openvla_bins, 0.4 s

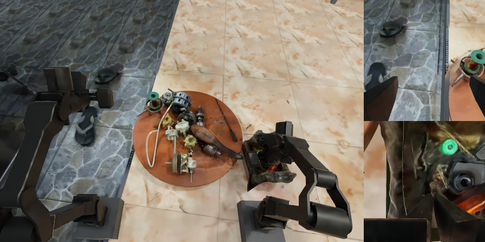R 345 170 840, -3 37 93, 99 -11 7, 1. L -313 -94 693, 1 -32 95, 100 0 -1, 69. Camera 823, 0 -55 -84

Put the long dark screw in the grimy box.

132 138 143 128 128 128 0 128 128 128 128 128 128 206
